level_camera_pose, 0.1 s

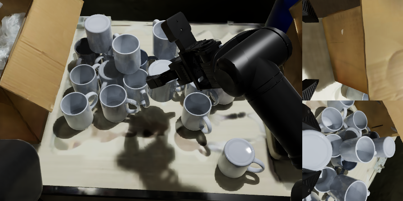R 22 670 520, -44 77 47, 74 2 67, 81. L -535 725 271, 24 58 78, 96 -3 -28, 108. Camera 862, -1 84 54, 100 1 0
R506667380456577547574502567081 L366681318524558578596497472108

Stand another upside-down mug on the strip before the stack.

R506664375447577536556500583070
